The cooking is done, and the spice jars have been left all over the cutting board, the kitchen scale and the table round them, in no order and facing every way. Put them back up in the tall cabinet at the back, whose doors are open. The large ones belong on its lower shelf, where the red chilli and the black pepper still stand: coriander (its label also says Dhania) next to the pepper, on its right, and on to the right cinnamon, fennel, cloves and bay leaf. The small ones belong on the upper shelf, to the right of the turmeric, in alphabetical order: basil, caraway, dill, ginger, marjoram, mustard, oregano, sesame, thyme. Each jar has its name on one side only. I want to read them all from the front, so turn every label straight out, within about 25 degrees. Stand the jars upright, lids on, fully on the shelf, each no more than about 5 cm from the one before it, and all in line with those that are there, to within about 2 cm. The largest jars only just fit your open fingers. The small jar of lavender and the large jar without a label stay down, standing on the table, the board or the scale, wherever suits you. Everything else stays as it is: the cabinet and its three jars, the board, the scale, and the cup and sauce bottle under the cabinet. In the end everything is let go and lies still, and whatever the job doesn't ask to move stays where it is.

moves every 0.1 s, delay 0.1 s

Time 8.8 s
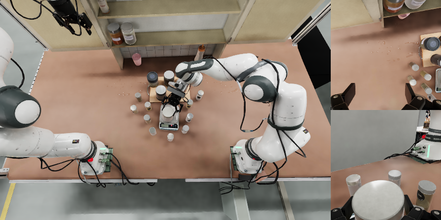C569 R502731330453535419413500550079e604626328 L397633404503600502599497484085e378594290

R507456498502504499490
R507432500501508499490
R511410507501518498490
R517398511500525498490
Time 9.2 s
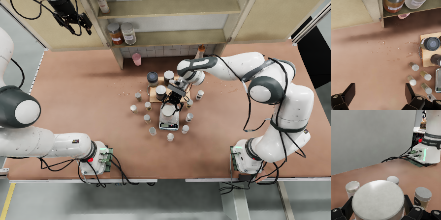C569 R502724330451535420415499552079e605621325 L397633404503600502599497484085e378594290

R528395518500534497490
R538398521500540497490
R547405526500545496490
R552411529500548496490
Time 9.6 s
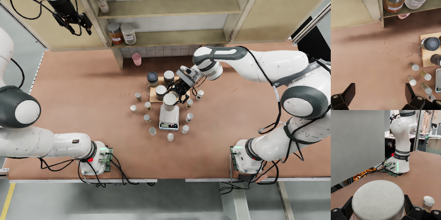C569 R505690338425534443439499579079e620600300 L397633404503600502599497484085e378594290

R556418534500551497490
R558421538499552498490
R560427541499552499490
R560430544499552501490
